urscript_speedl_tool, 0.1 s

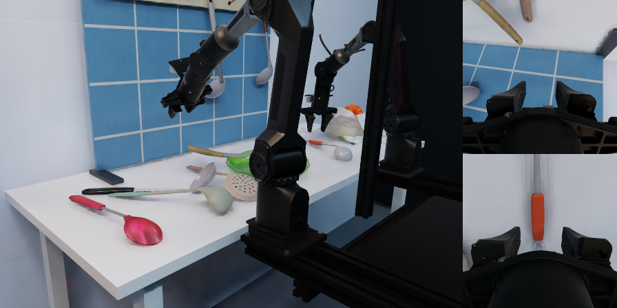R 327 287 1407, -5 99 11, -95 -2 -31, 51. L -137 162 1021, -37 64 67, -78 18 -60, 46. Camera 358, 0 27 96, 100 -1 0

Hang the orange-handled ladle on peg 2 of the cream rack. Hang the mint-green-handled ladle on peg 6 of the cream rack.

speedl(in_tool([-0.004, 0.001, -0.001, 0.00, 0.00, 0.00]), a=5) # right
rq_move(125) # right
speedl(in_tool([0.061, 0.088, 0.007, -0.14, 0.34, -0.24]), a=5) # left
rq_move(138) # left
